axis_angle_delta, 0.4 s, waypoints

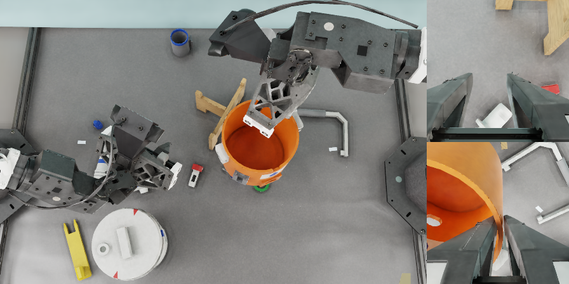R 89 -114 223, -1 -2 -100, 82 -57 0, 4. L 60 100 99, 63 -34 -70, -46 -89 1, 28. Camera -145 -12 810, 28 1 -96, 2 -100 0

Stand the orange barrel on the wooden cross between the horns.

right position: 8.5 2.9 -0.1; rotation: 0.04 -0.02 -1.00 25.1; gripper: 0.0
left position: -0.2 0.1 -0.3; rotation: 0.86 -0.31 -0.40 0.4; gripper: 2.8
